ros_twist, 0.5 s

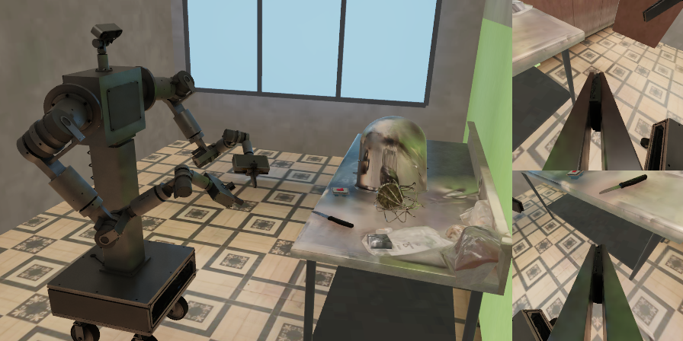R 639 -103 127, 55 59 -59, 65 -75 -14, 0. L 633 128 113, 40 -78 -48, -85 -52 13, 0. Base. Camera 1195 -1735 891, -27 90 -34, 96 29 0

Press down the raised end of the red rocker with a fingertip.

right_twist: {linear: {x: 0.000, y: 0.000, z: 0.000}, angular: {x: 0.00, y: 0.00, z: 0.00}}
right_gripper: {position: 0.000}
left_twist: {linear: {x: 0.000, y: 0.000, z: 0.000}, angular: {x: 0.00, y: 0.00, z: 0.00}}
left_gripper: {position: 0.000}
cmd_vel: {linear: {x: 0.047, y: 0.016}, angular: {z: 0.050}}
